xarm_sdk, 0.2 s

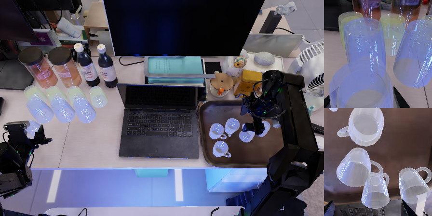R 358 -355 134, 0 17 -99, -99 11 2, 65. L 355 439 84, 94 9 -32, 10 -99 1, 50. Camera -4 -29 847, 51 -3 -86, -1 -100 2
right.set_servo_cartesian([358.4, -354.6, 134.3, 178.6, 9.7, -96.7])
right.set_gripper_position(628)
left.set_servo_cartesian([355.4, 439.0, 84.2, 178.6, -71.2, 7.2])
left.set_gripper_position(485)

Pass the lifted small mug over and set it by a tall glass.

right.set_servo_cartesian([362.7, -386.3, 125.3, 178.6, 9.7, -100.2])
right.set_gripper_position(634)
left.set_servo_cartesian([362.7, 474.3, 76.5, 179.3, -71.6, 10.9])
left.set_gripper_position(65)
